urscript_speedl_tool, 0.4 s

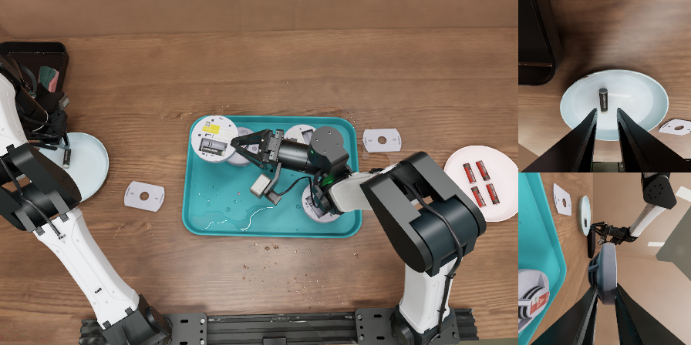R -51 663 291, -97 2 26, -5 -99 -12, 23. L -468 754 330, 1 99 -13, 100 -1 4, 26. Camera 809, -1 94 33, 100 1 0

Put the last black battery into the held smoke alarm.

speedl(in_tool([0.000, 0.000, 0.000, 0.00, 0.00, 0.00]), a=5) # right
rq_move(255) # right
speedl(in_tool([0.002, -0.002, 0.000, 0.00, 0.01, 0.00]), a=5) # left
rq_move(181) # left
